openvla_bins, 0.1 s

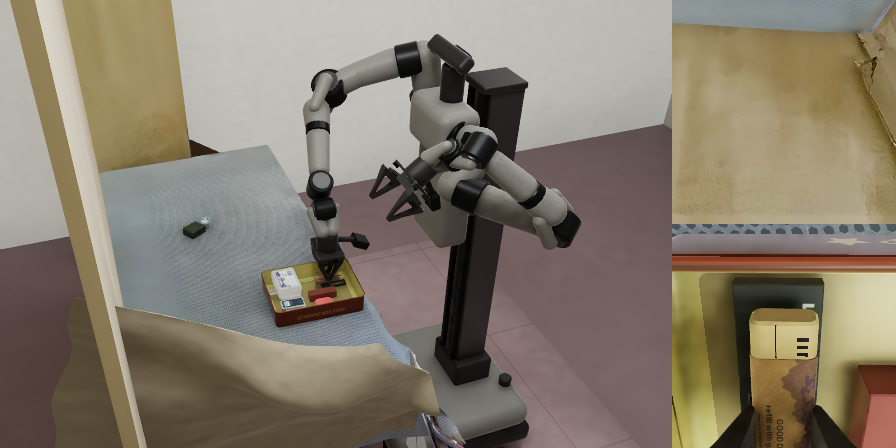R -22 133 1920, 1 82 57, 29 54 -79, 20. L 104 -42 1612, -74 66 13, 36 56 -75, 89. Camera 1233, 0 -83 -56

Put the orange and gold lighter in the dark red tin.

128 129 129 127 128 128 88 128 128 128 128 128 128 253
